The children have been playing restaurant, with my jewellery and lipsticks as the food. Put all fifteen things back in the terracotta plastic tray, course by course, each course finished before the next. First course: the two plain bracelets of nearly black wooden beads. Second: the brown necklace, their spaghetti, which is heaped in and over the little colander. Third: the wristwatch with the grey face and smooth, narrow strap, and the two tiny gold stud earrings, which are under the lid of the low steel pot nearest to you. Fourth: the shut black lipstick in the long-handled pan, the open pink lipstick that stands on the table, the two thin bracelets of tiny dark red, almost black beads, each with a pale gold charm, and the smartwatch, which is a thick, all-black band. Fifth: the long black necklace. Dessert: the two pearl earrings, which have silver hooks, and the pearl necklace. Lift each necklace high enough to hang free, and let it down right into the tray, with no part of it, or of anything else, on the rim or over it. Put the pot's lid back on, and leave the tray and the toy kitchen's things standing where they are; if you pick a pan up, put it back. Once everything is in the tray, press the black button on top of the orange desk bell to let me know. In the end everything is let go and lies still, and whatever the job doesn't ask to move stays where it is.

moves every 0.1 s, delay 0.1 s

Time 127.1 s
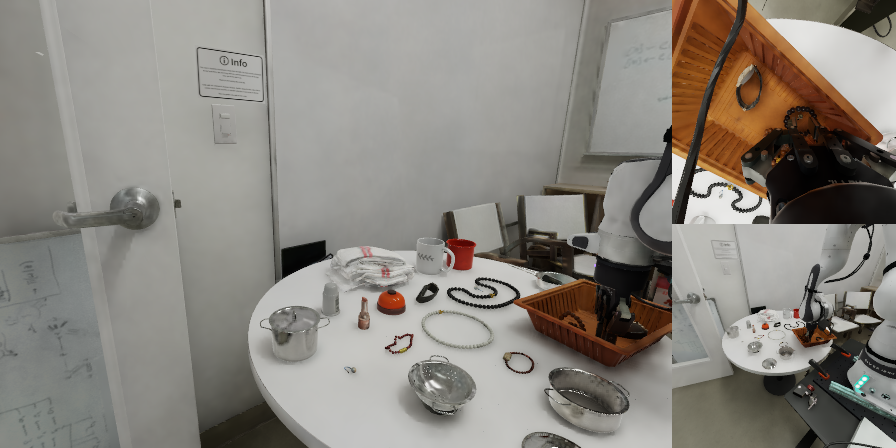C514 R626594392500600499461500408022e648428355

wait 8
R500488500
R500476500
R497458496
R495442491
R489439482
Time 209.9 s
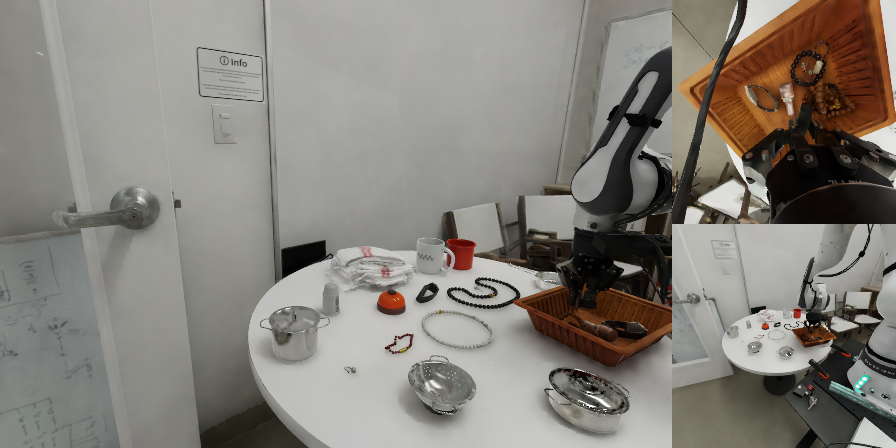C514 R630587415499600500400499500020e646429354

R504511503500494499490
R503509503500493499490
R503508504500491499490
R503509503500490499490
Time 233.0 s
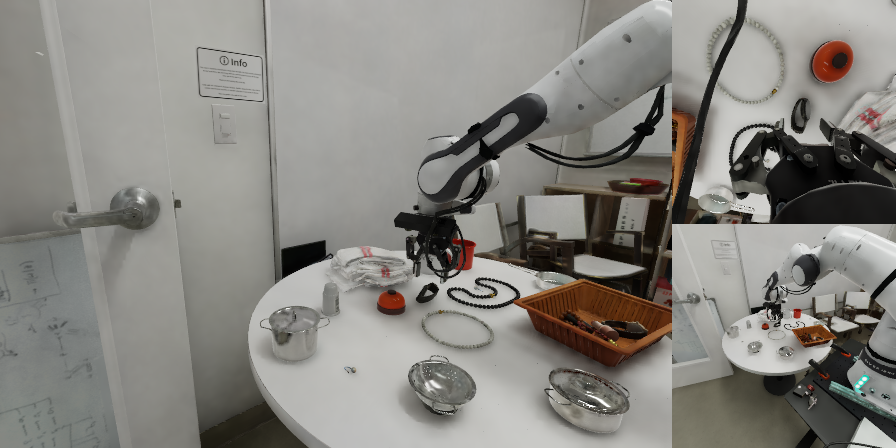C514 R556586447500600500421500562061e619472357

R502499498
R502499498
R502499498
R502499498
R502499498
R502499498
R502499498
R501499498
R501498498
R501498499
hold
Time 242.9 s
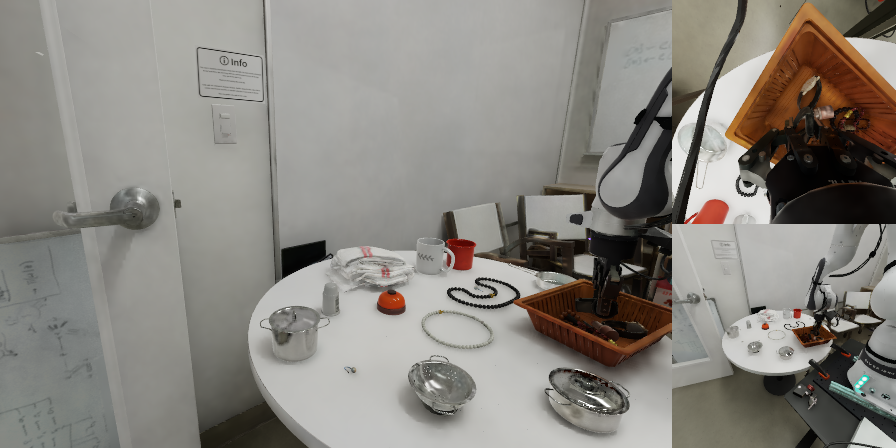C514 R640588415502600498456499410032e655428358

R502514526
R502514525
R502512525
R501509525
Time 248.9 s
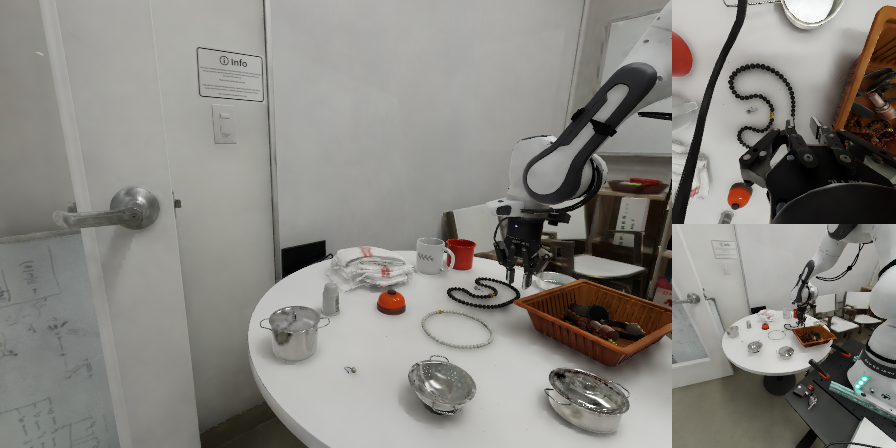C514 R608585440502600499558498419029e650441367

R495510510501496502500
R496510510501496502500
R497509509501497502500
R498507507
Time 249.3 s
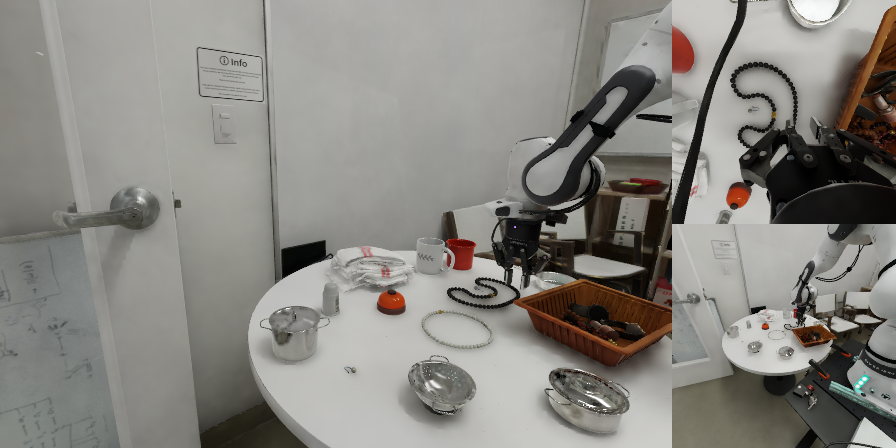C514 R607586441502600499560498420029e651442368

R498504505
R498502502
R498499500
R499498499
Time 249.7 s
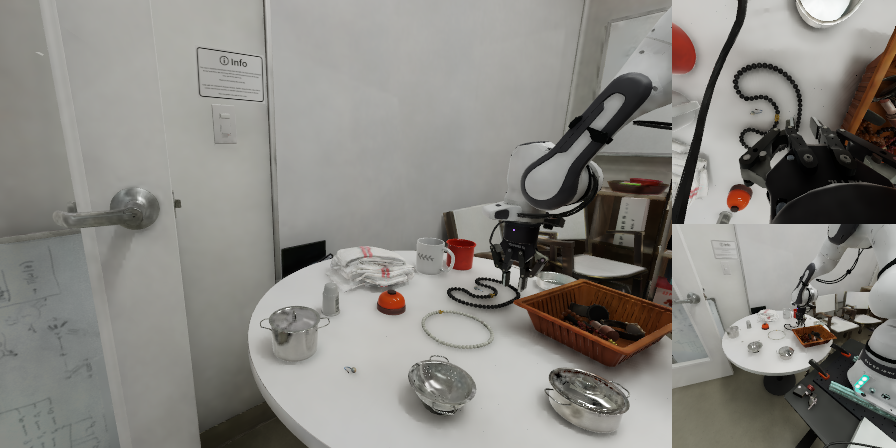C514 R607588443500600500561499421029e652444370

R500498498
R501498498
R501498498
R501498498
R501498498
R501498498
R501498498
R501498498
R501498498
R501498498
R501499498
R502499498
R502499498
R502500499
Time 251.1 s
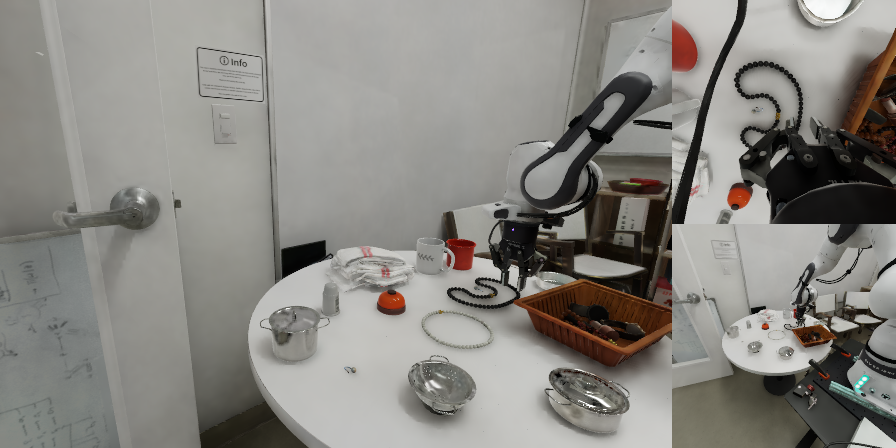C514 R606588443500600500562500421029e651444369

hold
hold
R500508499500503500500
R499514499500504500500
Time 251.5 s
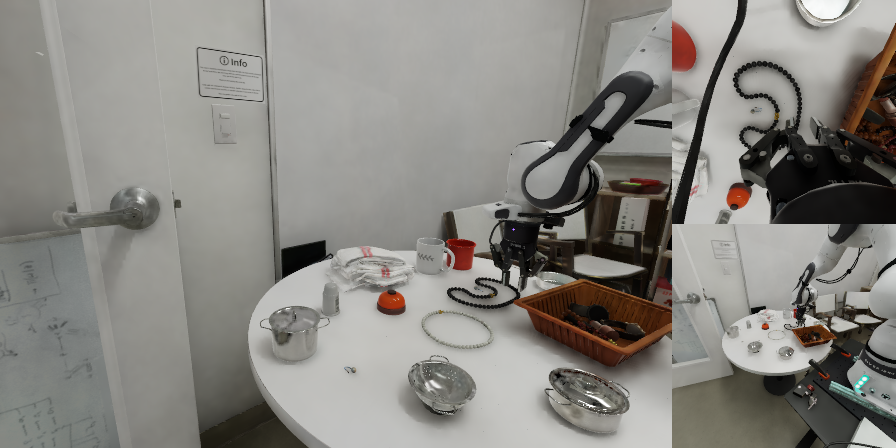C514 R606588442500600500562500421029e652444369

R498519498500505500500
R497518500500504500500
R496519501500503500500
R496518503
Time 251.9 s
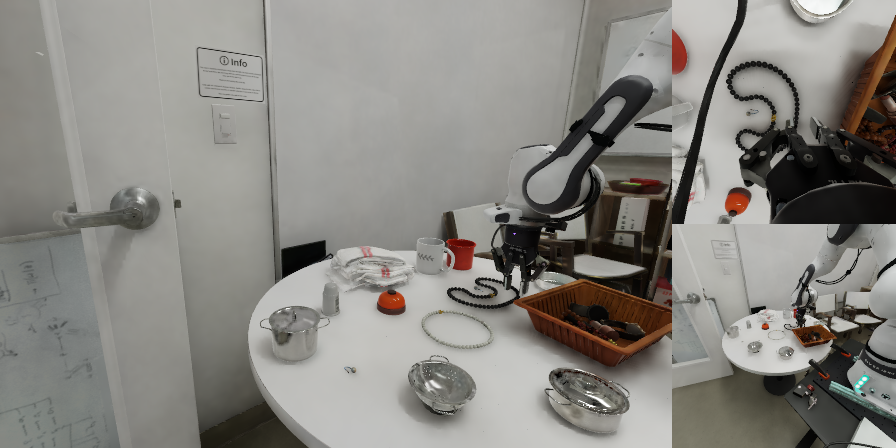C514 R607590441501600499559499420029e651445369

R496518504
R496518505501503501500
R495518506
R495519506
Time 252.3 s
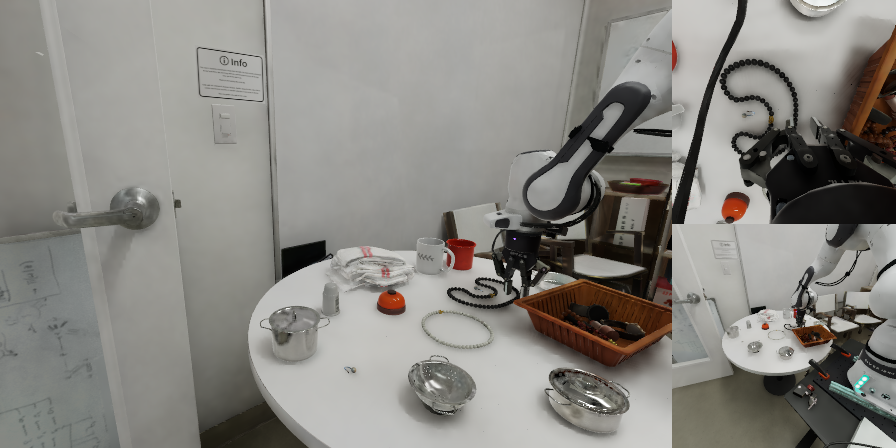C514 R607593440501600499559499419029e650446370

R495516507
R495513507
R495510508
R494509509
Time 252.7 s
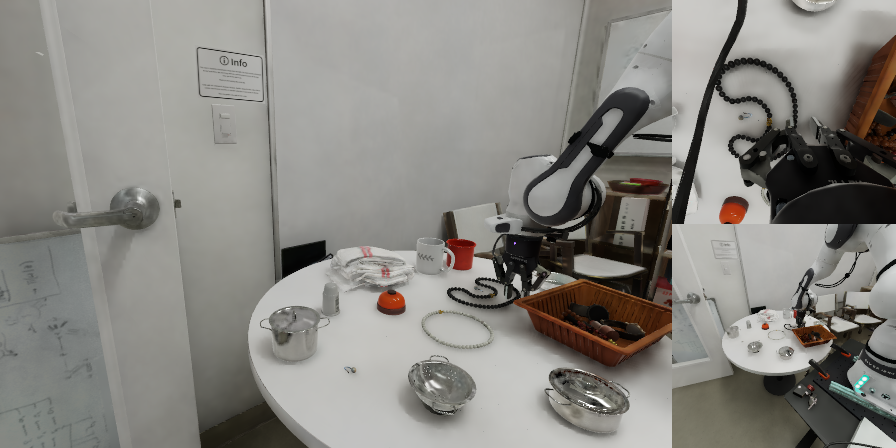C514 R607595439501600500558499419029e650448371

R494509509
R494509508
R495508507
R496507505500501500470
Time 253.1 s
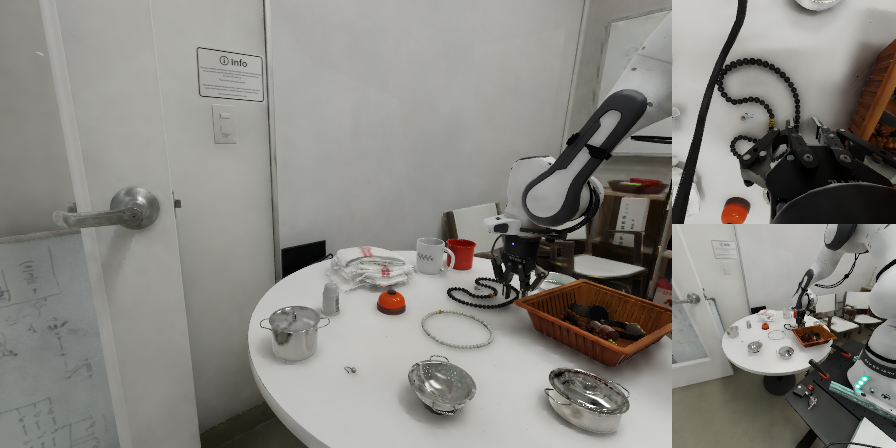C514 R607596441501600500557500418029e649449371

R498504503500500500470
R499501501500500500473
R500499500499500500482
R501498499499500500490
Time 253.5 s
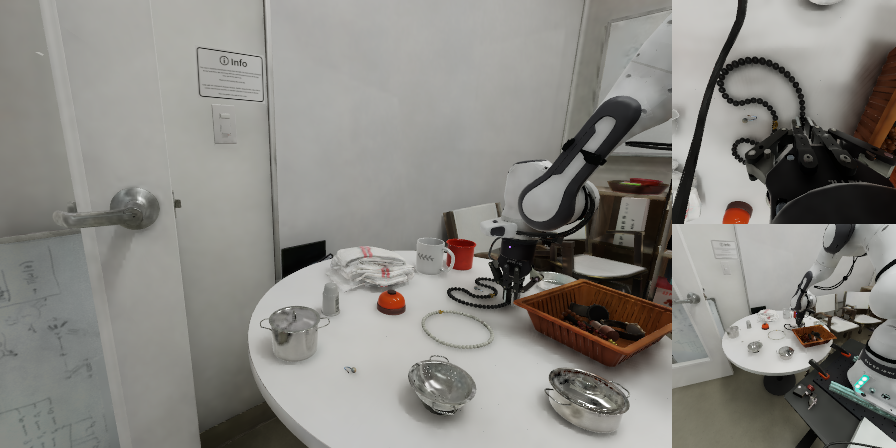C514 R606598442501600500557500418009e649451372

R501498498499500500490
R501499498499500500490
R501499498
R501499498
R501499498
R501499498
R501499498
R501498498
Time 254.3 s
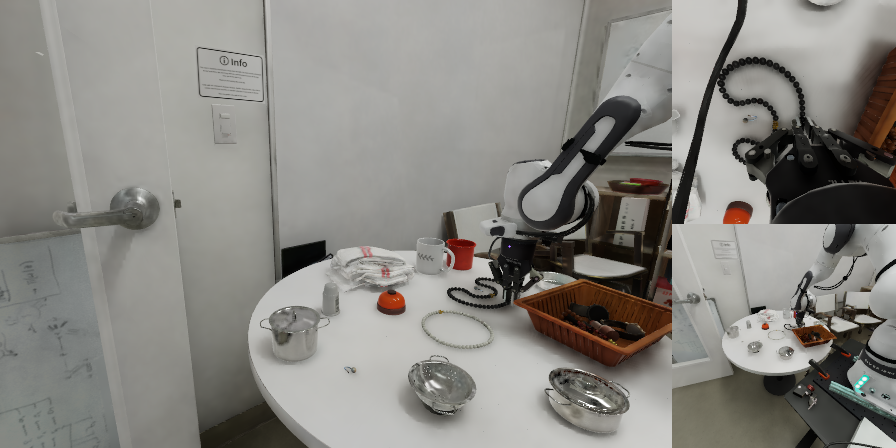C514 R606598442501600500557500418009e649451372

R501498499
R501498499
R500498499
R500498499
R500498499
R500498499
R500498499
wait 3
R500492499
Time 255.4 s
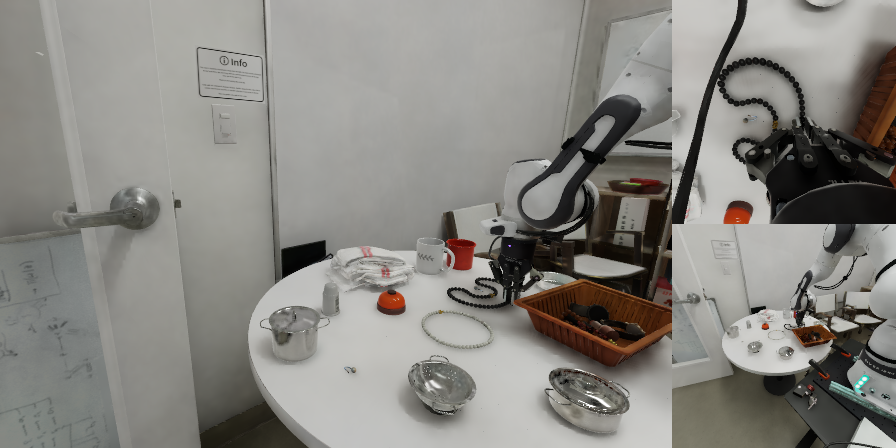C514 R606598442501600500557499418009e649450372

R500484498
R500467498
R500453497
R501437496
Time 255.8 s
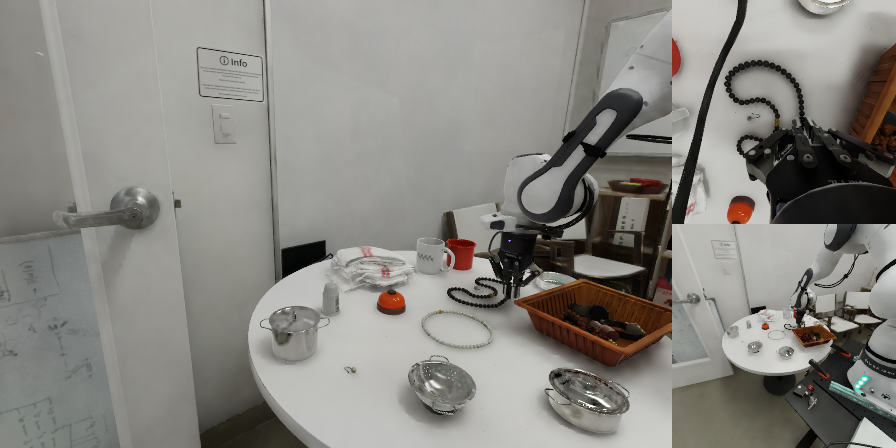C514 R606593443501600500557500418009e650447370

R502428494
R502422493
R503420492
R503421491
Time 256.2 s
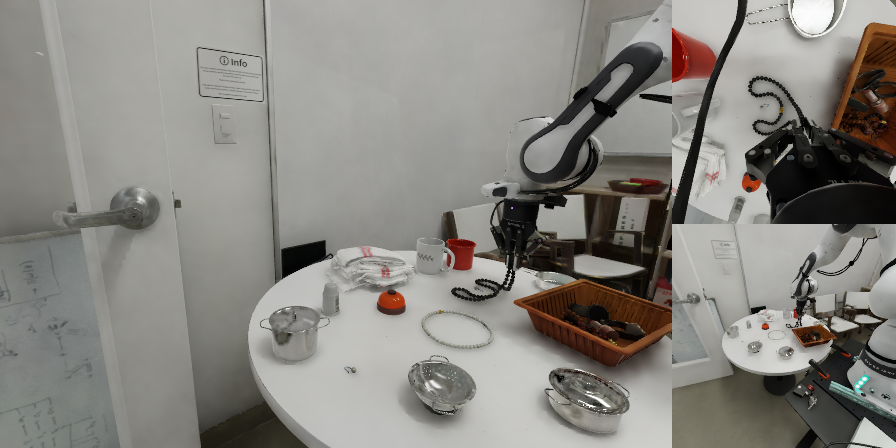C514 R605572444501600500557499418009e653436364

R503422492
R503424492
R503426494
R503431495500502500490
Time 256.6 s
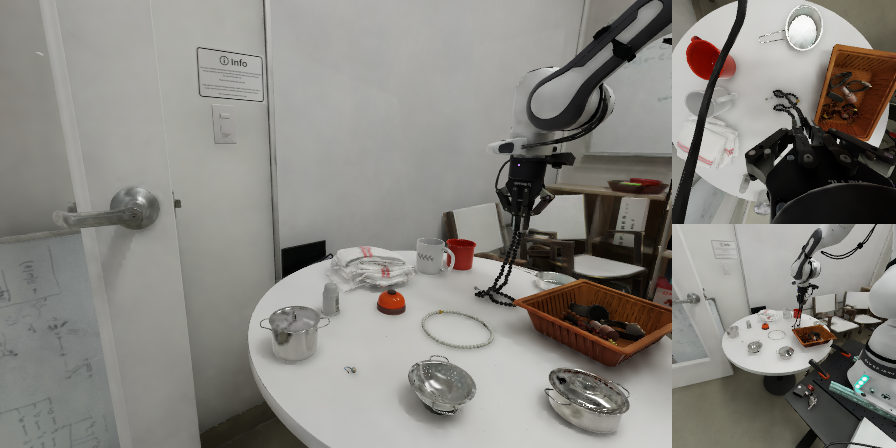C514 R605548443501600499557499418009e658424355

R502435496500504500490
R501442498501507501490
R499448501501509501490
R499451502501512500490
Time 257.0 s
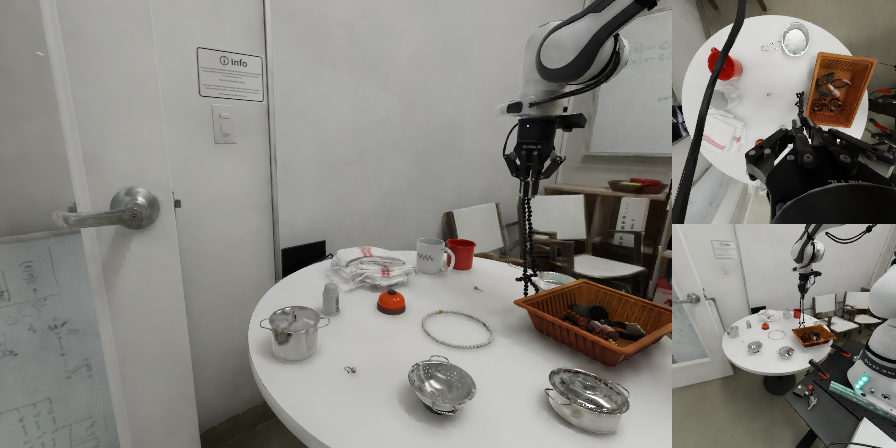C514 R606528441501600499556499417009e661416346

R500452502501513500490
R502451500501514500490
R504449498501514500490
R508449494501514500490
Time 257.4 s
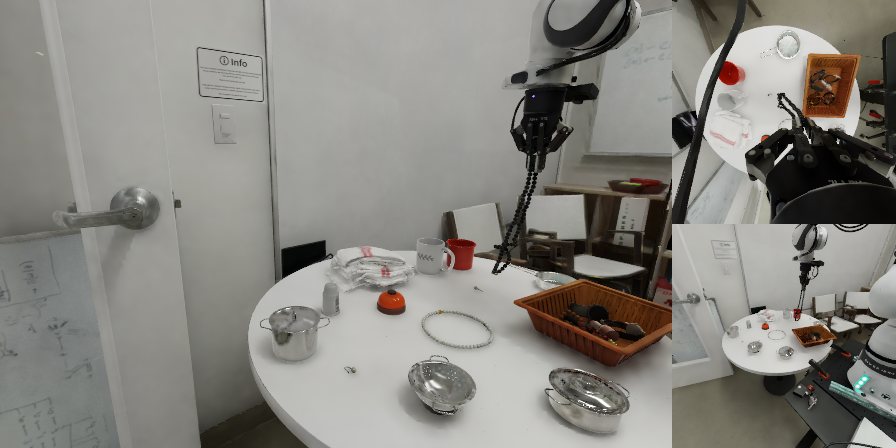C514 R607513439501600499548499412009e663412340

R511450491501514500490
R516458487501515500490
R519466483501515500490
R524480476501515500490
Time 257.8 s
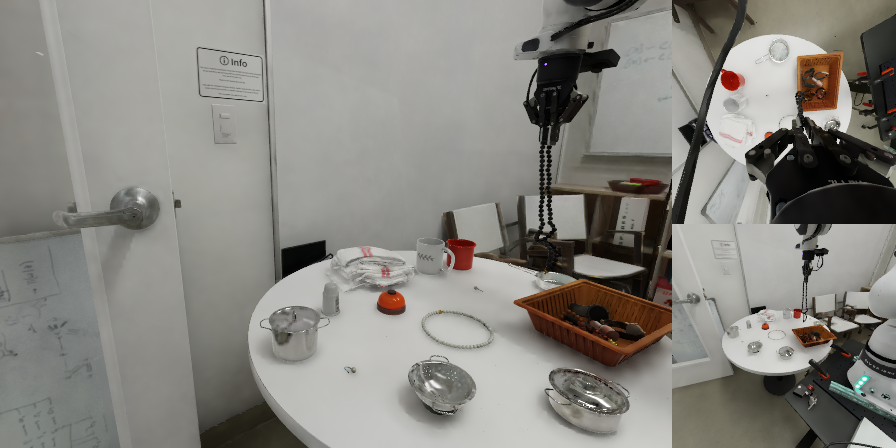C514 R610499435501600498538498408009e666408333

R529491470502515500490
R530498468502515500490
R532500465502515500490
R532500465503515501490
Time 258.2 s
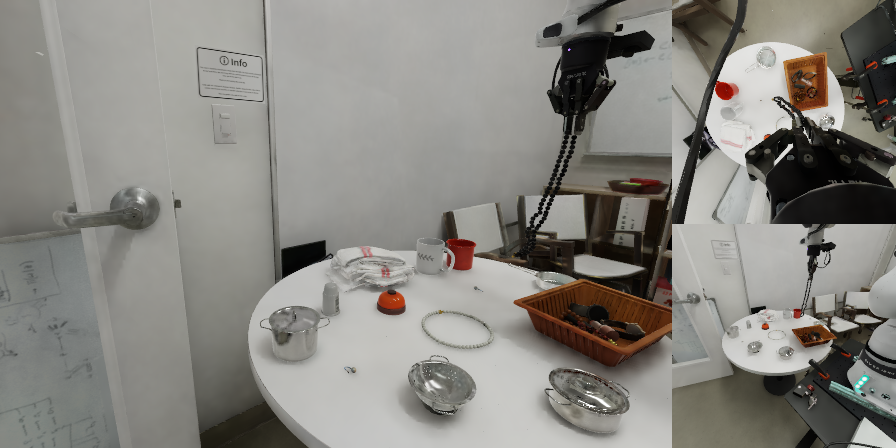C514 R618495426501600497528497404009e670405323

R531500467504515501490
R530505468504516501490
R530510469505517501490
R523511479505514501490
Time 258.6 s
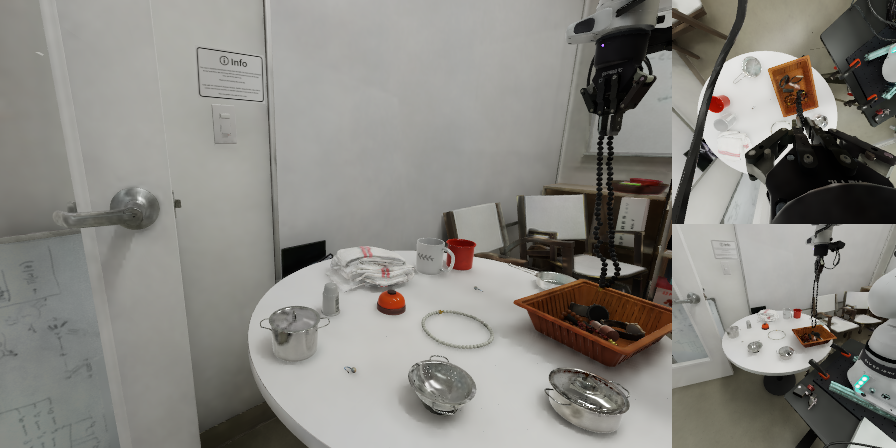C514 R626495416502600495518495402009e675402313

R519521484505514501490
R515529488505514502490
R513535490505514502490
R513540491504515501490
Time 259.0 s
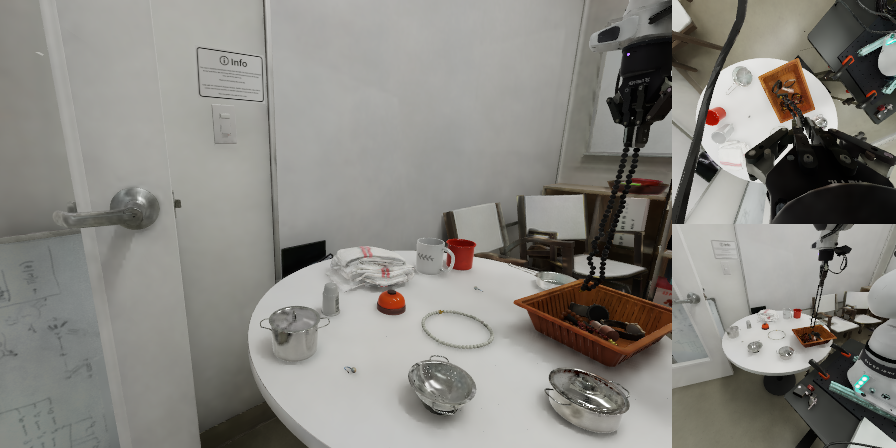C514 R633501408502600496508496400009e678402304

R513541492504515501490
R512540493505515501490
R507541502505515501490
R501541511505515501490
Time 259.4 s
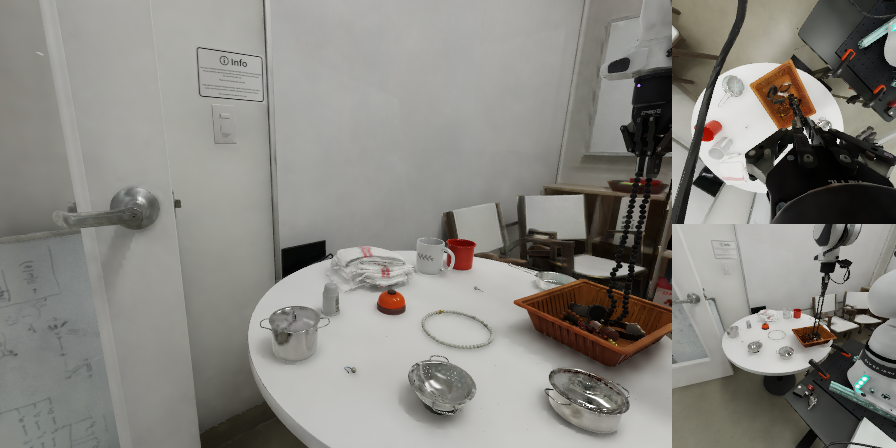C514 R637515402502600496495496400009e678402304

R497537517504514501490
R492537527503510501490
R488538535503507501490
R485539541503505501490
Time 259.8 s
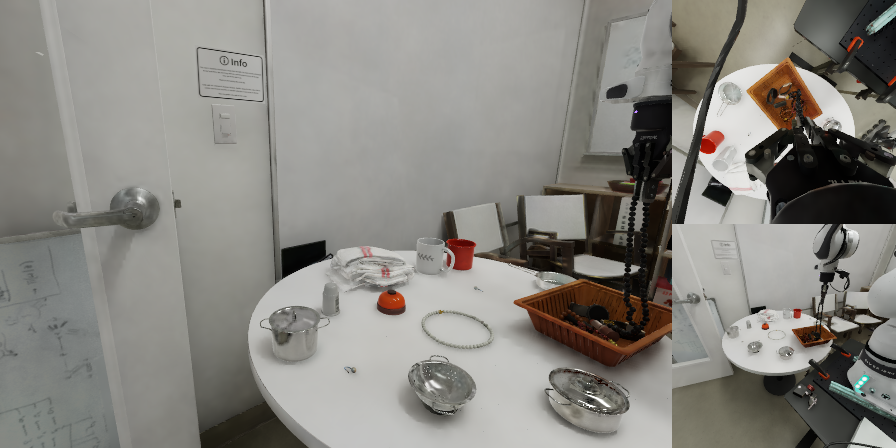C514 R638525402501600497486497401009e677402307

R480541540502504500490
R475543537502504500490
R474541533502504499490
R469541524503503499490
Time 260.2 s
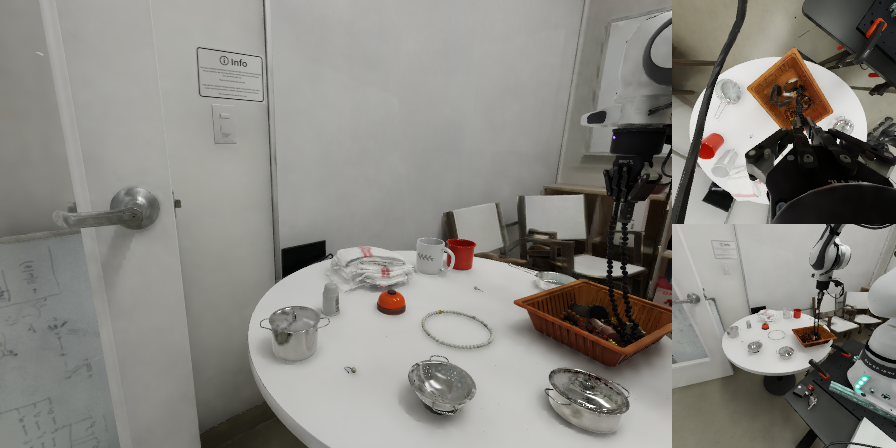C514 R634537408500600497484497401009e672404321

R466541516503502499490
R465540510504502499490
R467541505504501499490
R470543502504501499490
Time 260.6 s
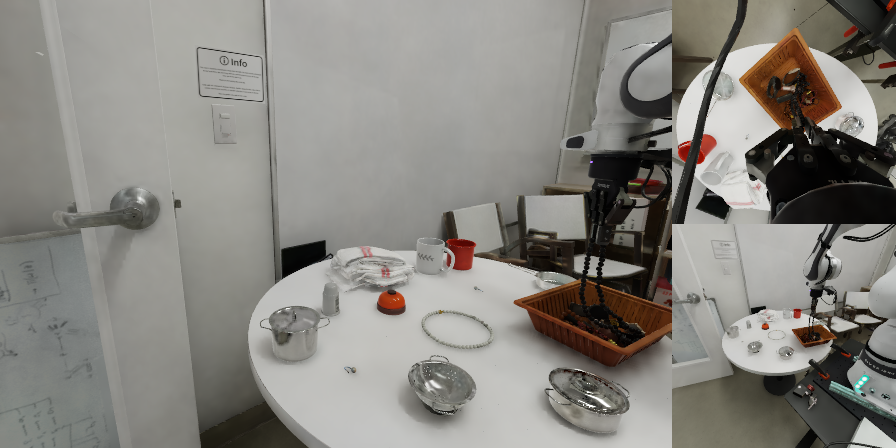C514 R627547409500600496483496402009e668407330

R473542501503502499490
R482544497503502499490
R491545494503502499490
R497544492504501500490
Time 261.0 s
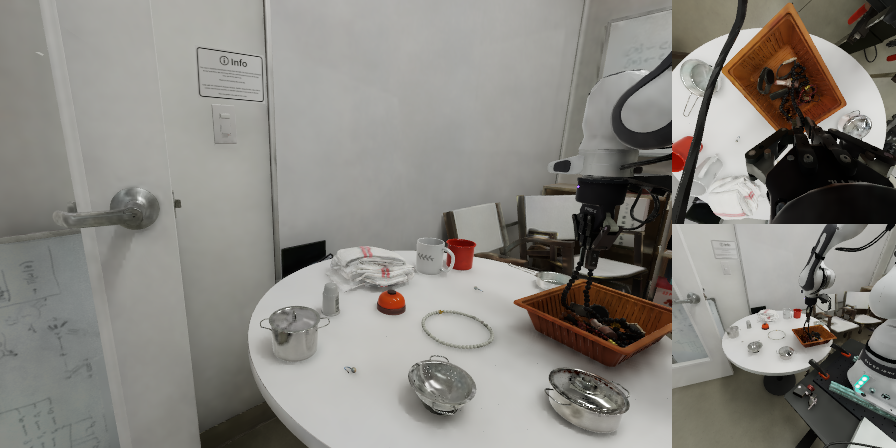C514 R620560405500600496483496402009e663411338

R504545493504501500490
R509543496504501500490
R507532501504501500490
R509529508504501500490
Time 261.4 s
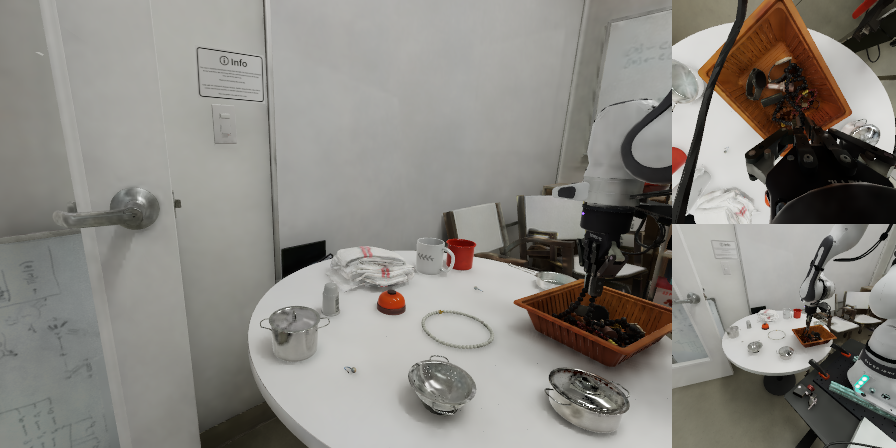C514 R622571401500600496483496402009e660415344

R508525512504501500490
R509524513504501500490
R508522513503501500490
R506520513503500500490
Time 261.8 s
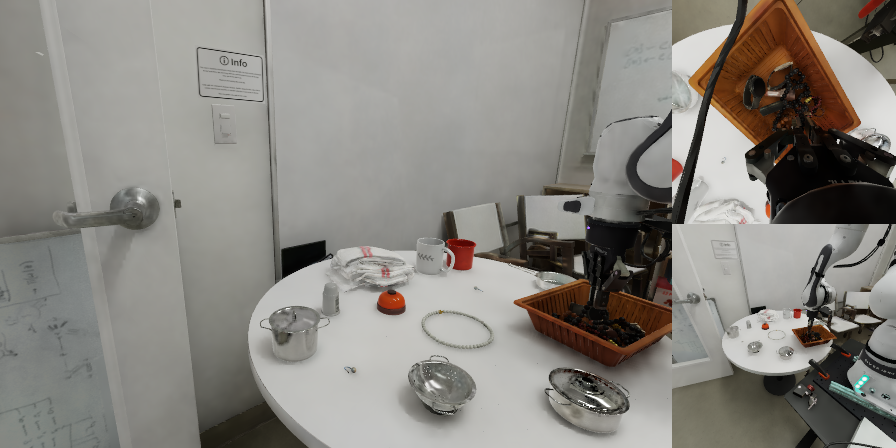C514 R626578400500600497482497402009e659419349

R505518514503500500490
R504516516503499500490
R503515516503499500490
R503515517504499500490
